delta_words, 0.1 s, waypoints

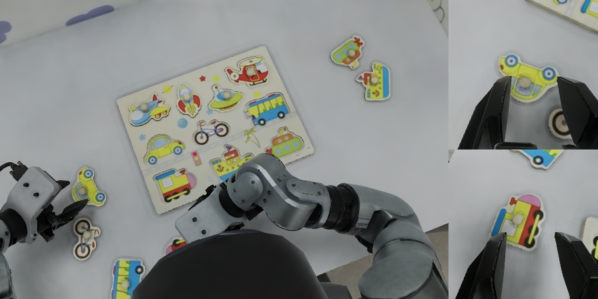R -44 657 26, -54 74 -40, -59 0 81, 39. L -247 661 90, 47 73 49, 74 -2 -67, 39. Camera 712, 0 97 24, 100 0 0

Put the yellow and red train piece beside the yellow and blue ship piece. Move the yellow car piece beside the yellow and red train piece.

R left 8 down 2 near 22 tipnear 1 ccw 5 open 1 L left 10 up 2 away 2 tipaway 1 tipleft 1 open 1
